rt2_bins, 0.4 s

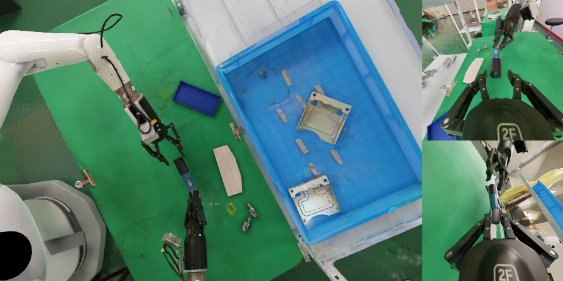R 403 -105 119, 36 90 -25, 57 0 82, 20. L 394 30 124, 15 -89 -44, -99 -10 -12, 56. Camera 500 -25 1256, 3 5 -100, 91 -41 0

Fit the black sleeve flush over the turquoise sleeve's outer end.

0 130 127 124 130 144 122 255 120 171 138 153 137 140 101
